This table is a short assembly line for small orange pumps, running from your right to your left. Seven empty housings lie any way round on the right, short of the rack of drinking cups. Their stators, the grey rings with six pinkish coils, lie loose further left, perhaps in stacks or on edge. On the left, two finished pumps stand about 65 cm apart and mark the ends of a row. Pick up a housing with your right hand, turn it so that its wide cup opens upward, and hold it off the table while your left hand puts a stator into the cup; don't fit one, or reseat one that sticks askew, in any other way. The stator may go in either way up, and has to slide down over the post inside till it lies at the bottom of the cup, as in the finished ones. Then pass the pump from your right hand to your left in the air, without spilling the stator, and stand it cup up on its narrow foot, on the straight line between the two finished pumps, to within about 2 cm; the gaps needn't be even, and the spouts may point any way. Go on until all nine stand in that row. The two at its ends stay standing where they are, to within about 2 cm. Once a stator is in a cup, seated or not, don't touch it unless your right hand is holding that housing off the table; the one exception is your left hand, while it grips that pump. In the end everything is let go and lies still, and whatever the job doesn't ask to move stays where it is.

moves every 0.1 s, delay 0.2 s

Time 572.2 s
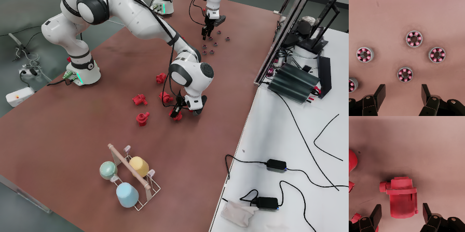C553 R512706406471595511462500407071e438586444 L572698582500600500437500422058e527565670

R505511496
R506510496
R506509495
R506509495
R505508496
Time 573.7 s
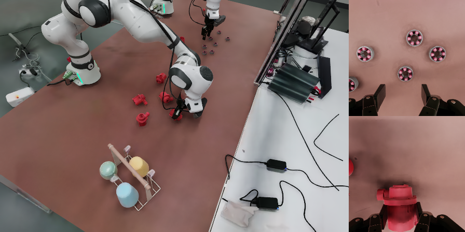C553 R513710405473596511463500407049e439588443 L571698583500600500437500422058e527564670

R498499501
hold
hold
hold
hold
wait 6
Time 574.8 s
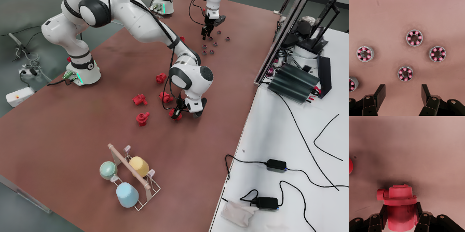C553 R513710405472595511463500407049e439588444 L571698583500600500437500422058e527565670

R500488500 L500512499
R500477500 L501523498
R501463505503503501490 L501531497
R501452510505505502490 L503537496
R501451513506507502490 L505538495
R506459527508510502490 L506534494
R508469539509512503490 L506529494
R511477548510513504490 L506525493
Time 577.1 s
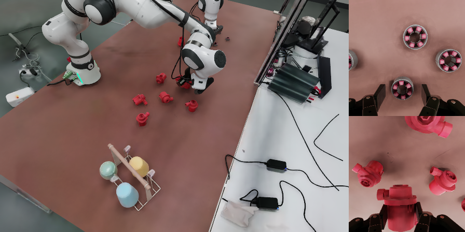C553 R520687450465581548434515426049e441587449 L571715582500600500437500422058e532573664

R515495551510513505490 L499496503
R512496543509511505490 L499497503
R511496544509511505490 L499497503
R511495546509512505490 L499497503
R512494551510513506490 L499497503
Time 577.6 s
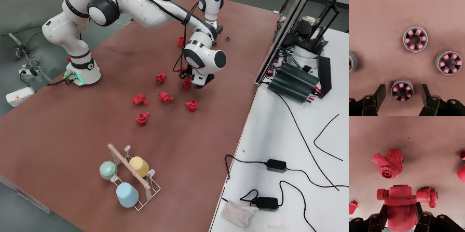C553 R524685465466574558426517435049e442588450 L572715582500600500437500422058e533574663

R510495543509512505490 L499497503
R511496544508512505490 L499497503500501500460
R513496546509513504490 L499497503500501500460
R515496551509515505490 L499497503500500500460
R513498543508513504490 L498498503500500500460
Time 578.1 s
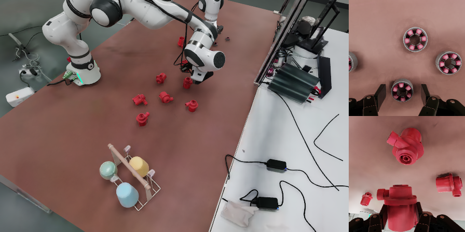C553 R526683480468566568419518444049e443589452 L572715582500600500437500422049e533574663

R513498544507513505490 L498499503500500500464
R513497545508513505490 L498499502500500500464
R515495550509515505490 L499499501500500500464
R513497542507513505490
R513497543507513505490
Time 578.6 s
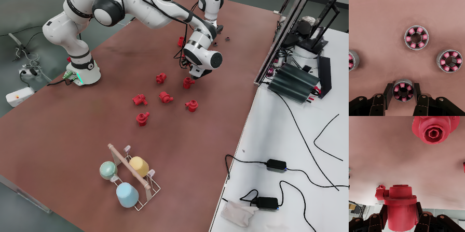C553 R530682496472558577413519454049e444589454 L572715582500600500437500422036e532573664

R513496544508514506490
R515495549509515506490
R512497540507513505490
R512497541507513506490 L500494499
R513496543508513506490 L500488499
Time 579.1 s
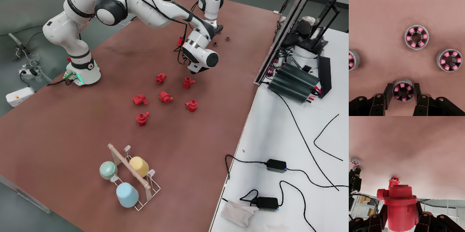C553 R533680511478549584408518465049e444589456 L572714583500600500437500422036e532573664

R514495548509514507490 L500482499
R512497540507513506490 L499483500
R512497541507513507490 L496476501501498501490
R513497542508514507490 L494471501501495502490
R515495546509515508490 L493465501501493502490
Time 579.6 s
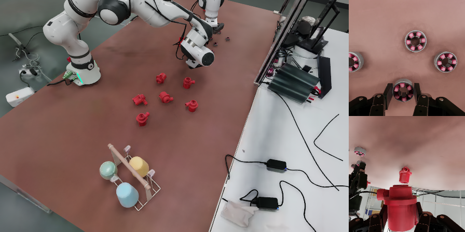C553 R536678527484541590404516476049e445589459 L573711582501600499437500422036e531571665

R512497538507513507490 L492469500501493502490
R512498539507512507490 L489465498500491503490
R513497540507513508490 L486461496500489503490
R514497543508514508490 L484457495500487503490
R513498542507513508490 L482453493500486503490
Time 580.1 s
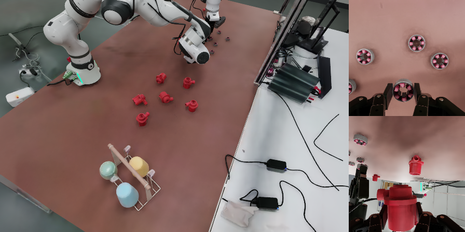C553 R539677542492531595402513487049e446590462 L573699581503600500443502418036e527565669

R512499538507512508490 L480450491500486503490
R511499534506511508490 L479451490500486503490
R511499527505511507490 L479451488500487503490
R510499523504510507490 L480451486499487504490
R509499519504509506490 L481452484499487504490
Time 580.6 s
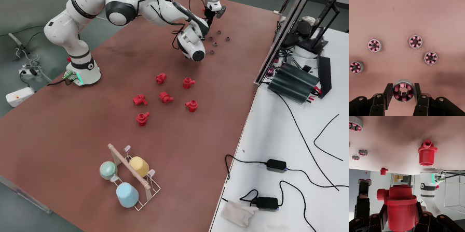C553 R542675557500523597400509498049e448591465 L569682580503600501457502410036e520559674

R507500512503508506490 L479453481499486504490
R506501507502507505490 L476455478499486504490
R505502503501506505490 L473458475499487504490
R505502501501506504490 L466466470499487505490
R504502501501505504490 L463474468499488505490
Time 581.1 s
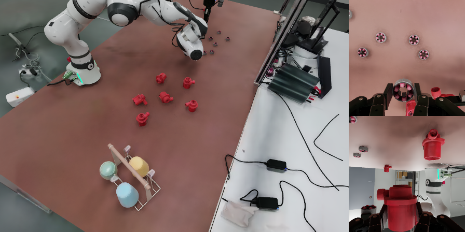C553 R543674562503519598400506502049e449592467 L564665577504600501472502404036e514555678

R504502501500505504490 L464482468499489505490
R502502501500504504490 L466490470499490505490
R501500500501503503490 L471496472499492505490
L475499475499493505490
R500499497 L479502476500494505490
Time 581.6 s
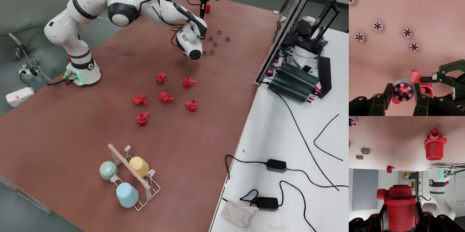C553 R544675563506520598400503506049e449592467 L553656569504600500486501401036e511554677

R500499497 L484503479500496505490
L486504479500497505490
L487504479500498505490
L486505479500499505490
L486505478500499505490
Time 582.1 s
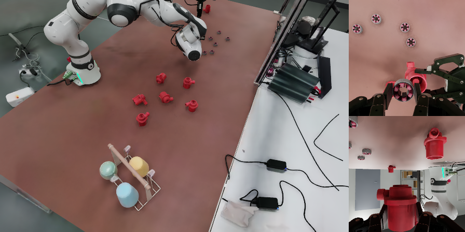C553 R545675562507519598400502507049e449592466 L548656566504600500492500400036e510554676

L485505478500499505490
L487504480500499505490
L490504482500499505490
L492504484501499505490
L493504484501500504490
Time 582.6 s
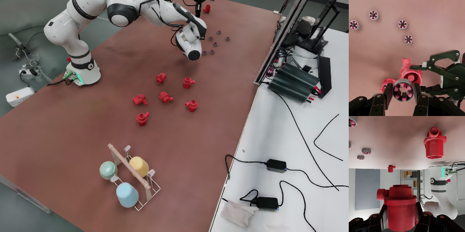C553 R544675562507519598400502507049e449592466 L546656564504600500492500400036e510555675

L493504484500500504490
L493504484500500504490
L494503485500500504490
L497500487500499503490
L500497491
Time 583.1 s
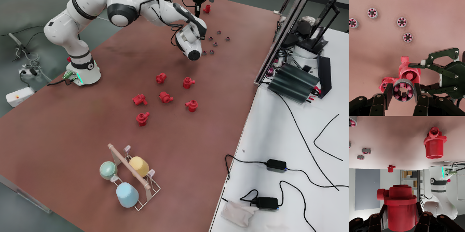C553 R544675562507519598400502507049e449592466 L544657563502600501492501400036e510555673

L501495495
L501495499
L501496502
L501498503
L500499504
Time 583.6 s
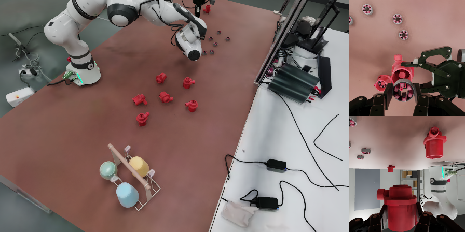C553 R544675563507519598400502507049e449592466 L544657559500600501493501400036e512558670

L500499504
L500499504
L499499504
L499499504
L499499504
L499499504
L499499504
L500499503
L500499502
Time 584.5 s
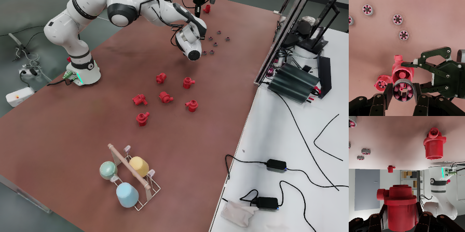C553 R544675562507519598400502507049e449592466 L544657559500600501493501400036e511558670

hold
hold
hold
hold
hold
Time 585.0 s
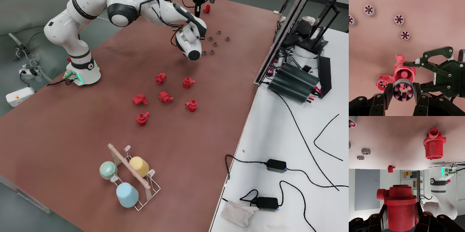C553 R544675562507519598400502507049e449592466 L544657560500600501493501400036e511557671

L501506499
L502512500501500498490
L502517500
L503520498501501496490
L503520497501501496490
L505519495501501496490
L507515494501501496490
L508512493500501496490
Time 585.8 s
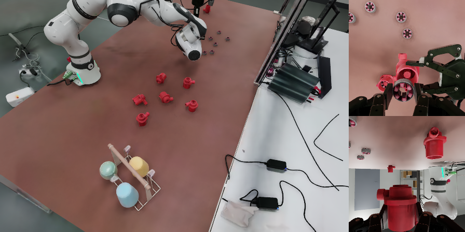C553 R544675562507519598400502507049e449592466 L543661562500600502494502400036e511557671

L509510492500501496490
L508508493500501496490
L508508493500501497490
L508508493500501497490
L506510493
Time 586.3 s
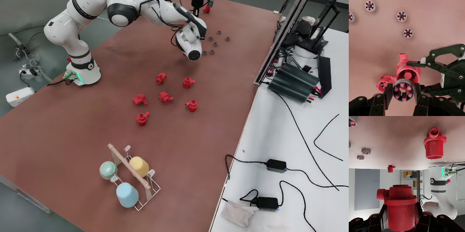C553 R544675562507519598400502507049e449592466 L543663562501600502494502400036e511557671

L504510494
L502509495
L501506496
L501505497
L501505498
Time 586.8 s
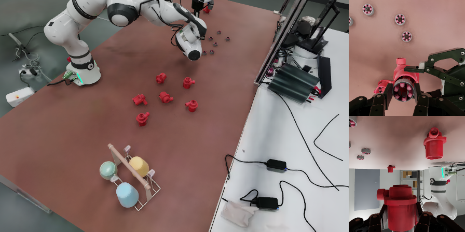C553 R544675563507519598400502507049e449592466 L544666561503600502493502400036e512558669

L501505498
L501505498
L501503498
L501501498
hold
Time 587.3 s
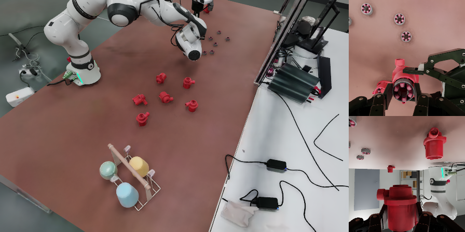C553 R544675563507519598400502507049e449592466 L544668561503600502493502400036e512559669

hold
L500500499500500500524
L500500499500500500524
L500500499500500500524
L500500499500500500517
L500500498500500500506
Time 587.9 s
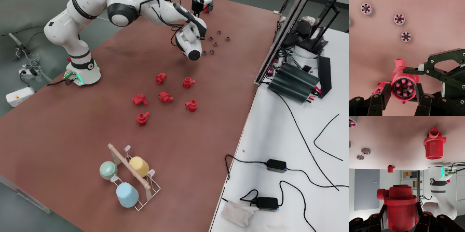C553 R544675562507519598400502507049e449592466 L544668561503600502493502400048e512559668

hold
hold
hold
hold
hold
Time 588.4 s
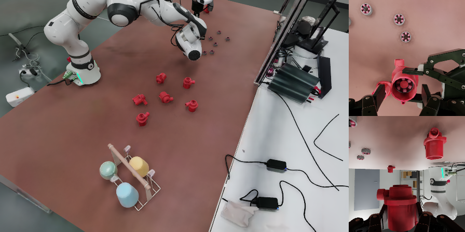C553 R544675562507519598400502507049e449592466 L545668561503600502493502400059e512559668

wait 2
L499503501
L499506501
L498508502
L499507501
L499508501
L499508501
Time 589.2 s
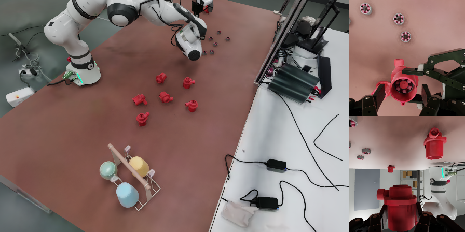C553 R544675562507519598400502507049e449592466 L544669561503600503493503400059e513560668

L499507501
L499505502
L499503502
L499501502
L499500502
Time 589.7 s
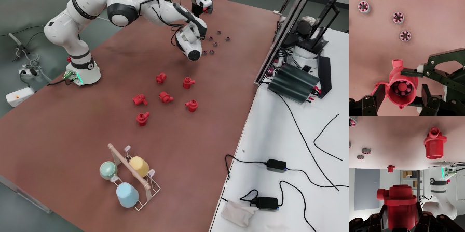C553 R544675562507519598400502507049e449592466 L544671560503600503493503400059e513561667

L499500502
L499501503
L499501504
L499500504500500500460
L500499504500500500460
L500498503500500500460
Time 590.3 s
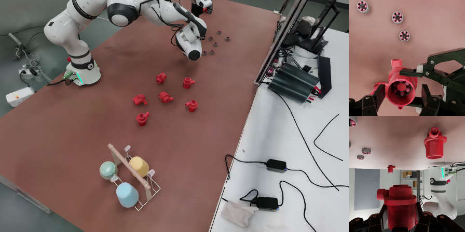C553 R544675562507519598400502507049e449592466 L544672560503600502493503400059e513561667

L500497502500500500460
L500497502500500500460
L500497502500500500460
L500497502
L500497501
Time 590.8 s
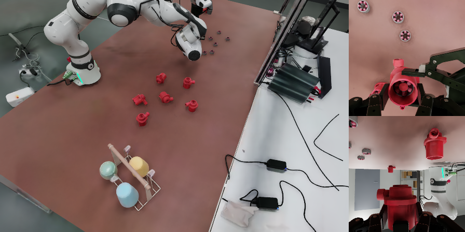C553 R544675562507519598400502507049e449592466 L544672561503600503493503400045e513560667

L500498501
hold
hold
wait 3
R500501499499500500524
R500501499499500500524
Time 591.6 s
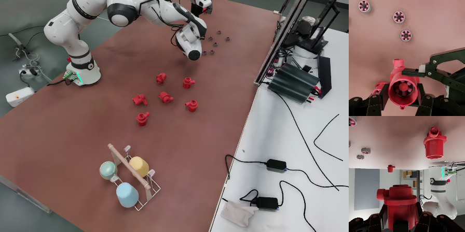C553 R544675563507519598400502507049e449592466 L544672561503600503493503400045e513560667

R500501499499500500524
R500501499499500500520
R500501499499500500507
hold
hold
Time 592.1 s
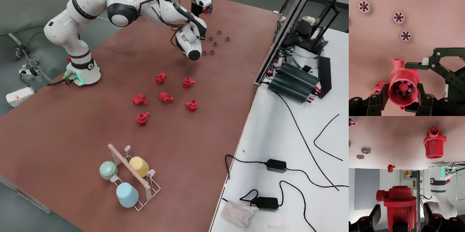C553 R544675563507519598400502507073e449592466 L544671561504600502493503400045e513560667

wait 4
R500502500
R499502489
R498502478
R494501464497501501500 L501501508
R490499455495501502500 L501501517
R487497458495501502500 L502501520
R481497460491502503493 L504500531
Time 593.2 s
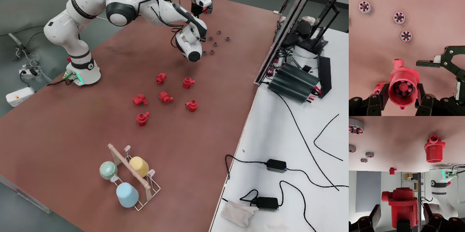C553 R545676556508522597400502508073e447590465 L544672562503600503493503400045e513560668

R475498463488503505493 L505498540
R473499467486503505494 L505497543
R471501469484504505500 L506497548
R471501469483505505500 L507498550
R469503469483505505500 L508499552
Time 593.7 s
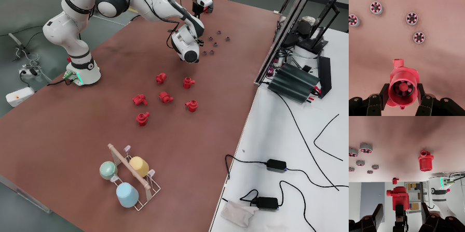C553 R540676541511533594401499512067e440581462 L547674572503600504492505400045e512556673

R476502477487503504500 L505498539
R475502477487503504500 L505499539
R476503475487504504500 L506499539497500500490
R474504472485505505500 L508500544497500501490
R479503479488503503500 L506498535497499500490
